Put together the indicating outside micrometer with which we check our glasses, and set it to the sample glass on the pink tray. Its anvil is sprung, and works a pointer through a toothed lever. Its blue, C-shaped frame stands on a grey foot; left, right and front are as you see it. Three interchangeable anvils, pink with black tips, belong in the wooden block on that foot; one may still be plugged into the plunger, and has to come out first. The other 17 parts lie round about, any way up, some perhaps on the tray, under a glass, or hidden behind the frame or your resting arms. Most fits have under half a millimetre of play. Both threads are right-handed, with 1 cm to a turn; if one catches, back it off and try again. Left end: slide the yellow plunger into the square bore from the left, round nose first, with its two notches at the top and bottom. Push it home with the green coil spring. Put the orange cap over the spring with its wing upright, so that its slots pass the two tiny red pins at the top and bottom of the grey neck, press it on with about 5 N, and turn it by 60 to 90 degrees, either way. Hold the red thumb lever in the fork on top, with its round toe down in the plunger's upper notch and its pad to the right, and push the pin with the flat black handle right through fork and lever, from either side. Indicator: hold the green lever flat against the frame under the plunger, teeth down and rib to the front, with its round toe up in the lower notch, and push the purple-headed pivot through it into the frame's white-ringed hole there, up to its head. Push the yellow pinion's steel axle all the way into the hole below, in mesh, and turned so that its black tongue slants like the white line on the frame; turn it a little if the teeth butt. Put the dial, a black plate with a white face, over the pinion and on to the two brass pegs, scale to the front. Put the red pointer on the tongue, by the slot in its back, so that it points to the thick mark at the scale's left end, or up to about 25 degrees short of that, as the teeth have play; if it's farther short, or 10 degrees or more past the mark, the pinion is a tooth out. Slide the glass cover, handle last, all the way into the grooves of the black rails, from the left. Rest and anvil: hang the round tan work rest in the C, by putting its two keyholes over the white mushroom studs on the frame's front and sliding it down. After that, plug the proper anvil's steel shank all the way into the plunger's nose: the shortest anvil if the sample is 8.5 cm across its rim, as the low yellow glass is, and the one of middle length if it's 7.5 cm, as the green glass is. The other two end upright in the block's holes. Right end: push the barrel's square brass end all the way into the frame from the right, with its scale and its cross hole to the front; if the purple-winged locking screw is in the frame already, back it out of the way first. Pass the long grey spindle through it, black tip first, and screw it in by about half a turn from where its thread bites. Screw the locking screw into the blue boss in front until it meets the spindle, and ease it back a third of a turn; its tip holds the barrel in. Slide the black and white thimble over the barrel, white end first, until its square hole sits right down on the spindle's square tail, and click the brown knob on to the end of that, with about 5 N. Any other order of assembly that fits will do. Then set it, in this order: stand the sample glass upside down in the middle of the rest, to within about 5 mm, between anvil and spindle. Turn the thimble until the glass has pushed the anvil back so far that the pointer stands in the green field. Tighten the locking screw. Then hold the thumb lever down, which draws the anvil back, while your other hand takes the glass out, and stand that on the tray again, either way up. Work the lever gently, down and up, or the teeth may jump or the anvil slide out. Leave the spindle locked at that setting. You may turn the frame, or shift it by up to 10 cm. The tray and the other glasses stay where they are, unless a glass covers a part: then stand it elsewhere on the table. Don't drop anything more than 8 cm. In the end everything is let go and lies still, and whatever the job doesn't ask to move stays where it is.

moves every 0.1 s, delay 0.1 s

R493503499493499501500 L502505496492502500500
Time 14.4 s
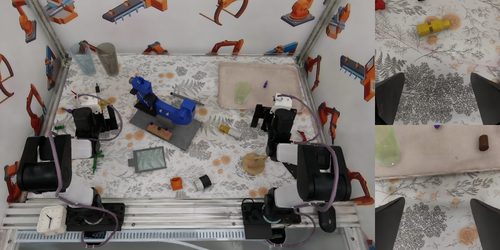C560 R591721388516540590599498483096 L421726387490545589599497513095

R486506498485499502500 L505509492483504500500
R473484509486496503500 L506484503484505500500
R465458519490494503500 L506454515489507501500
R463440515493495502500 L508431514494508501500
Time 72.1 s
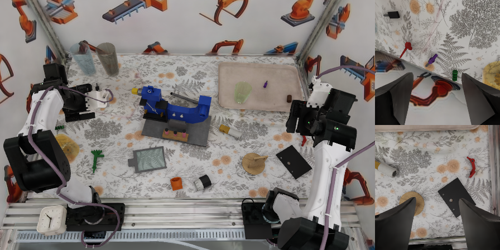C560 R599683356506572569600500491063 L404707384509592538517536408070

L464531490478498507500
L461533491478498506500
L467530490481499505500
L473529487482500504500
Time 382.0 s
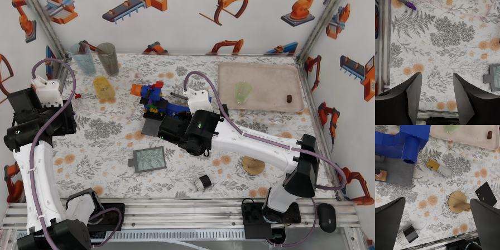C560 R530681353531558576592461493095 L411681354494571570600499509045

R540517501479500483500
R540519503477500483500
R533516503481500485500
R534520503478499486500
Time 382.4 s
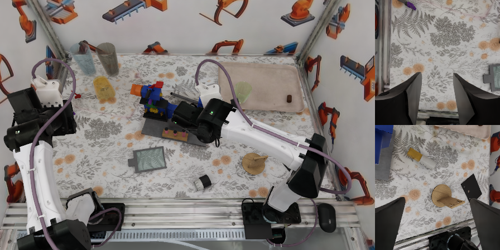C560 R544685356541566563587450496095 L411681354494571570600499509045

R534524503475497487500
R540529504470497488500
R542530506469497491500
R526523503476495494500
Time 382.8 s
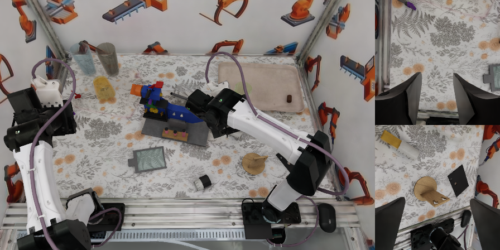C560 R556690358549574546582443506095 L411681354494571570600499509045

R524524502476493497500
R526526502474493499500
R522524502478494499500
R526525502477494501500
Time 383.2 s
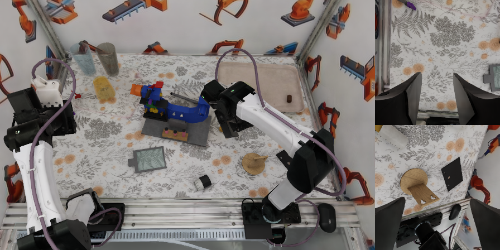C560 R566695359549581532581444517095 L411681354494571570600499509045

R527528501475492504500
R522526500478493504500
R526527499478492506500
R526529498477490508500
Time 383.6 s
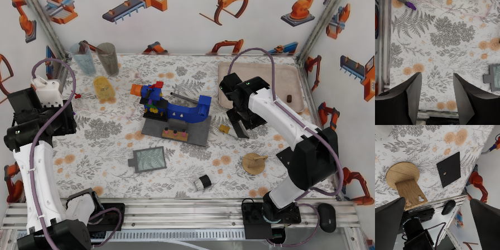C560 R574699359546587521583450526095 L411681354494571570600499509045

R522527498479491508500
R526527497480490511500
R526530497480488514500
R522529496482489513500
